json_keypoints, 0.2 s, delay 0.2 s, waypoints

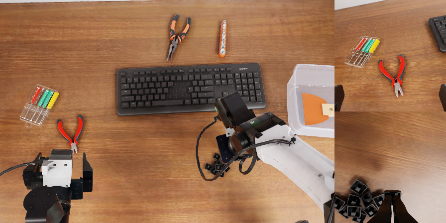R 246 -154 51, 14 -5 -99, 20 -98 7, 4. L 214 263 134, 90 9 -43, 1 -98 -18, 94. Camera 27 35 897, 36 -2 -93, -3 -100 1
{"right": {"points": [229.1, -148.6, 169.9, 243.7, -142.3, 50.3, 248.4, -165.8, 52.1]}, "left": {"points": [106.2, 252.6, 185.8, 214.5, 206.9, 123.8, 213.7, 319.3, 144.9]}}

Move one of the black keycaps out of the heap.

{"right": {"points": [252.9, -152.3, 160.7, 258.5, -140.1, 41.1, 259.0, -160.7, 40.8]}, "left": {"points": [106.2, 252.6, 186.0, 214.7, 206.9, 124.2, 213.8, 319.3, 145.3]}}
